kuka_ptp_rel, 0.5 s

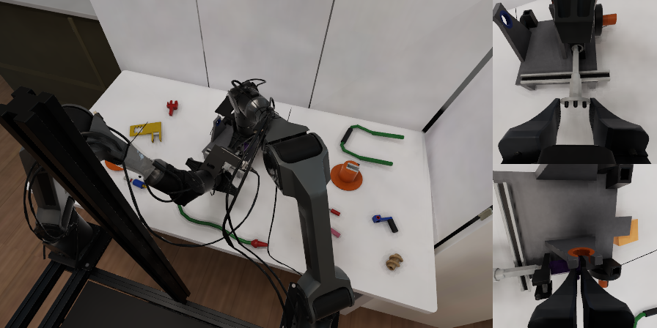R joints 38 126 -101 -10 58 -30, 401 -33 98, 22 1 -98, 93 -31 20, 6. L joints -66 112 -52 82 41 -116, 281 9 74, 70 -9 -70, -27 -95 -15, 35. Camera -159 -195 799, 55 16 -82, 29 -96 0

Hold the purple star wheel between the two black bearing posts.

R: GRIP(0.0)
L: PTP_REL {A1 1.49, A2 1.03, A3 -2.08, A4 -0.18, A5 -0.69, A6 1.83}
L: GRIP(0.0)
